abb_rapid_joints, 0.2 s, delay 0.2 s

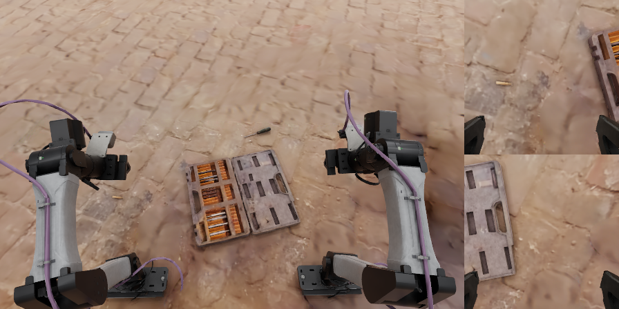R joints -6 71 85 -77 -5 -8, 266 -323 305, 47 3 -88, 5 -100 0, 90. L joints 13 70 83 -76 8 14, 262 348 298, 48 -4 -88, -5 -100 2, 84. Camera -121 0 933, 56 0 -83, -1 -100 0
T_ROB_R: MoveAbsJ [-6.0,70.5,85.3,-77.2,-4.6,-7.9], vmax, fine, tool0;
T_ROB_R: g_MoveTo 89.6;
T_ROB_L: MoveAbsJ [13.3,69.7,82.6,-75.6,8.5,13.9], vmax, fine, tool0;
T_ROB_L: g_MoveTo 84.4;

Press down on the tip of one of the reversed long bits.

T_ROB_R: MoveAbsJ [31.1,63.7,67.7,-70.4,12.0,22.5], vmax, fine, tool0;
T_ROB_L: MoveAbsJ [12.1,51.0,53.6,-69.1,27.3,42.3], vmax, fine, tool0;
T_ROB_L: g_MoveTo 55.9;
